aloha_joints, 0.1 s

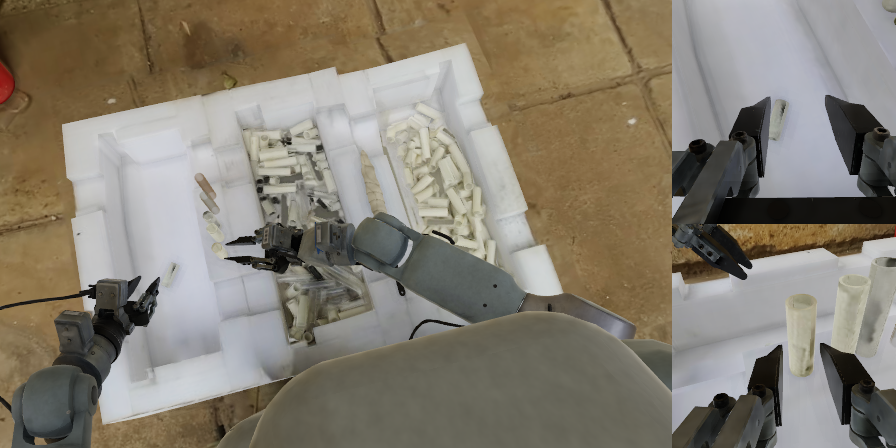R joints -53 70 -20 86 11 -3 -30, 368 182 223, 24 91 -33, 97 -26 1, 26. L joints 107 -49 -48 -114 -33 30 18, 347 342 226, 65 -26 -72, -31 -95 7, 36. Camera 107 37 1185, 27 -6 -96, -23 -97 0
[1.865, -0.862, -0.846, -1.985, -0.576, 0.520, 0.319, 0.35, -0.923, 1.214, -0.345, 1.500, 0.194, -0.050, -0.520, 0.26]

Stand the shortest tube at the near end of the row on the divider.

[1.739, -0.771, -0.708, -2.076, -0.958, 0.765, -0.147, 0.35, -0.957, 1.131, -0.313, 1.597, 0.225, -0.066, -0.533, 0.26]
